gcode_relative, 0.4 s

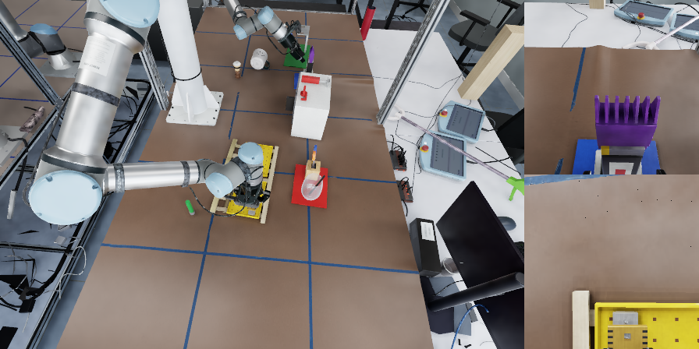R 357 -609 71, 0 -1 -100, -99 11 0, 34. L 557 287 157, 71 0 -70, 1 -100 2, 59. Camera 422 -1125 1014, -3 57 -82, 100 8 1

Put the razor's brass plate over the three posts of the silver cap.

T1 G91 G1 X0.1 Y0.1 Z-5.7 A0.0 B0.0 C0.0 S0.0
T2 G91 G1 X0.0 Y0.0 Z0.0 A0.0 B0.0 C0.0 S58.8
